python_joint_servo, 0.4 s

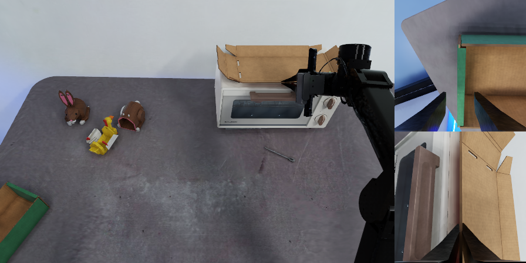R joints -7 123 119 -37 -40 -96, 579 -261 222, 63 58 -52, 64 0 77, 2. L joints 60 93 69 -67 2 -6, 141 538 97, -1 -1 -100, 92 -39 0, 30. Camera 3 -5 739, 62 -1 -79, -1 -100 1
right.servo_j([-0.116, 2.144, 2.078, -0.648, -0.701, -1.679])
right.gripper.move(0.002)
left.servo_j([1.045, 1.621, 1.207, -1.178, 0.035, -0.112])
left.gripper.move(0.030)

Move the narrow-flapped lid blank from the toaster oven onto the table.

right.servo_j([-0.107, 2.047, 2.105, -0.786, -0.683, -1.677])
right.gripper.move(0.000)
left.gripper.move(0.031)
